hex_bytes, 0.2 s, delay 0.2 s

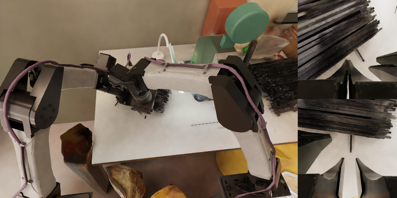R -17 611 369, 12 93 34, 95 -1 -31, 20. L -46 630 417, 81 59 8, 47 -54 -70, 0. Camera 658, 0 82 57, 100 0 0

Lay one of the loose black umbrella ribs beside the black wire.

7FF8068057FF803814C43800800800800800800FFF
